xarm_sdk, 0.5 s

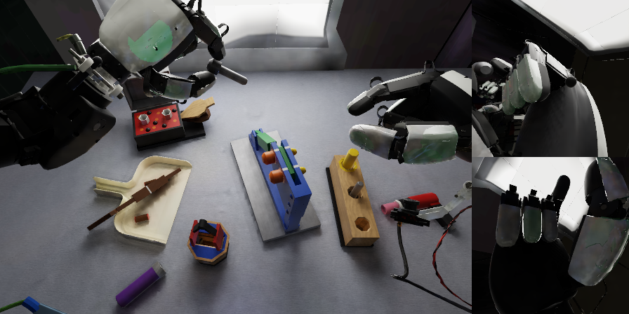R 397 -113 236, 21 89 41, -98 19 9, 25, tips 47 97 69, 48 47 72, 23 73 8, 36 71 -7, 49 71 -22. L 513 67 236, 12 -80 -58, 50 -46 74, 19, tips 28 -96 75, 28 -49 77, 18 -73 13, 35 -70 1, 50 -70 -13. Camera 166 30 500, 57 2 -82, -2 -100 -4
right.set_servo_cartesian([397.0, -113.1, 236.2, 12.4, 65.0, 90.5])
right.set_gripper_position(221)
right.move_thumb(47.0, 97.2, 69.3)
right.move_index(47.7, 46.7, 71.9)
right.move_middle(23.2, 72.7, 8.4)
right.move_ring(36.3, 71.4, -7.3)
right.move_little(49.0, 71.2, -21.7)
left.set_servo_cartesian([512.7, 66.6, 235.7, 128.4, 20.2, 23.6])
left.set_gripper_position(166)
left.move_thumb(28.1, -95.5, 74.7)
left.move_index(27.8, -48.8, 77.0)
left.move_middle(17.8, -73.2, 12.6)
left.move_ring(34.7, -70.1, 1.2)
left.move_little(50.4, -70.4, -13.2)

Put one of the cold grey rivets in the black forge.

right.set_servo_cartesian([394.8, -122.3, 218.6, 16.6, 73.0, 93.3])
right.set_gripper_position(277)
right.move_thumb(47.0, 96.5, 69.1)
right.move_index(47.7, 47.4, 71.7)
left.set_servo_cartesian([531.3, 88.0, 221.6, 135.4, 16.1, 26.9])
left.set_gripper_position(0)
left.move_thumb(28.1, -95.6, 74.7)
